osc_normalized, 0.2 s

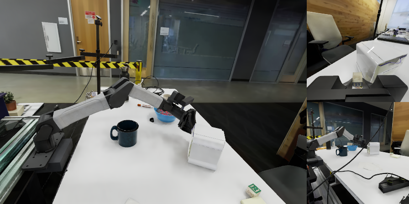R 655 42 61, 63 -75 -22, -77 -64 1, 26. Camera 294 -530 484, 20 90 -40, 98 -18 9

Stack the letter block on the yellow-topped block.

[0.007, -0.006, -0.025, 0.000, 0.000, 0.000, 1.00]
